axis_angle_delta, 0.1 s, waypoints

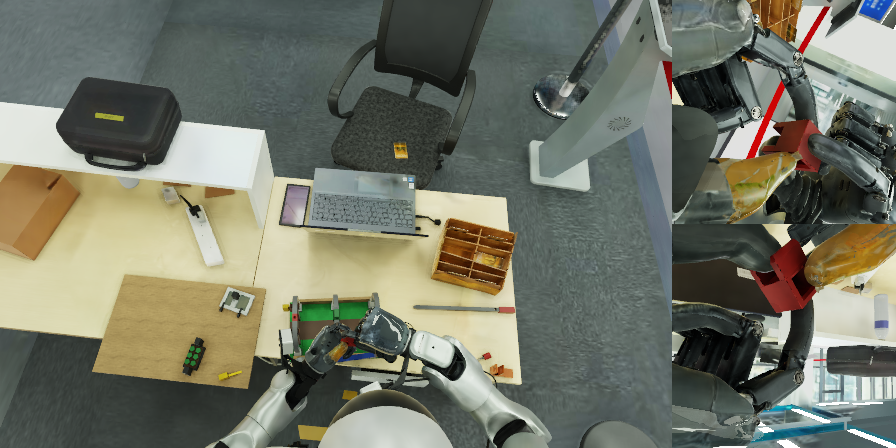R 311 11 285, 18 68 -71, 24 67 70, 20, tips 29 114 122, 18 143 135, 2 107 74, -19 110 78, -39 109 74. L 308 21 290, -20 -68 71, -91 39 11, 16, tips 56 -120 108, 58 -146 129, 28 -105 68, 7 -114 72, -12 -119 68. Camera 74 43 1320, 46 1 -89, 5 -100 1

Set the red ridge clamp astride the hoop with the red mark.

right position: 0.1 0.0 0.0; rotation: 0.83 -0.07 -0.56 0.1; gripper: 0.0; thumb: 0.0 0.0 0.0; ring: 0.0 0.0 0.0
left position: 0.0 0.0 -0.1; rotation: 0.83 -0.14 0.55 0.7; gripper: 3.8; thumb: 0.0 0.2 0.2; ring: 0.0 0.0 0.0
